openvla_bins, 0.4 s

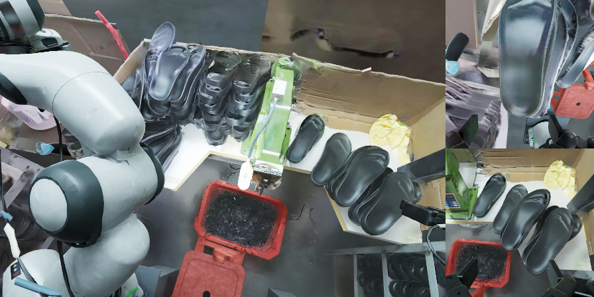R 451 136 524, 8 -7 99, 98 21 -7, 89. L -472 -107 670, 0 70 71, 100 7 -6, 89. Camera 923, 0 -41 -91

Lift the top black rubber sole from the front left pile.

128 128 128 128 128 128 255 128 128 129 127 129 127 255
